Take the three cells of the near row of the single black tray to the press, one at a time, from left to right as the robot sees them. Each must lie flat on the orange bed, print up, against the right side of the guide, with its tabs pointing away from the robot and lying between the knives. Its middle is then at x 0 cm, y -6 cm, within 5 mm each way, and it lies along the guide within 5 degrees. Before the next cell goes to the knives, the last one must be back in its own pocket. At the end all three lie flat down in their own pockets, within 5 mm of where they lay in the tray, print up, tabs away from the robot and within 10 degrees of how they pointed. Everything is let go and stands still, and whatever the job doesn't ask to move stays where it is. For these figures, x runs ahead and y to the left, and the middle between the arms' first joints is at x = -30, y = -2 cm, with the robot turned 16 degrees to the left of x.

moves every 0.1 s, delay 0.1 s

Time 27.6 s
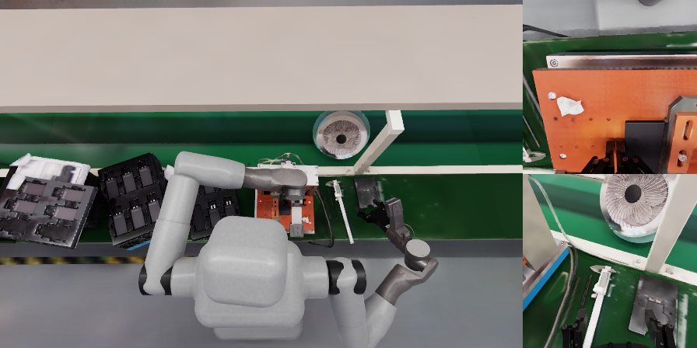C569 R598765315469557576593502537070e568741203 L528773314505600500400505501003e446682318

L499499483e502493499
L498500488
L495502495
L493503497
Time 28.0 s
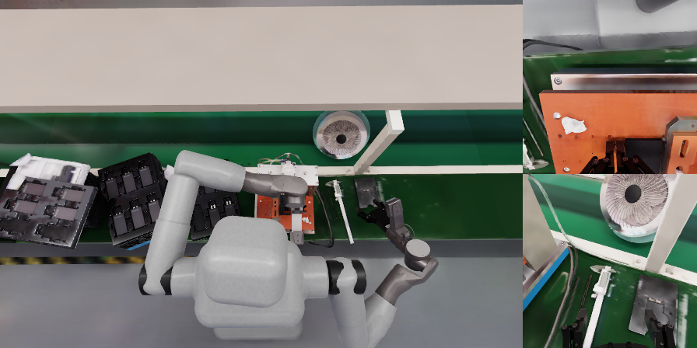C569 R598765315469557576593502537070e568741203 L528773308505600499400505502003e447680318

L495502500
L496502501
L496502498501505501500
L497501496501509501500
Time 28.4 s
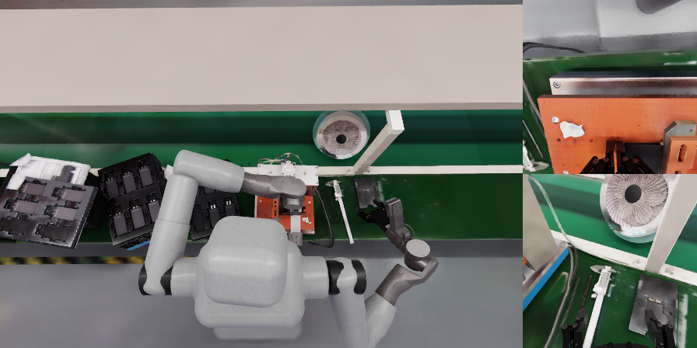C569 R598765315469557576593502537070e568741203 L527773307506600499400506503003e446680318

L496501494500511501500
L496502493500511501500
L496502494500511501500
L496501494500511501500
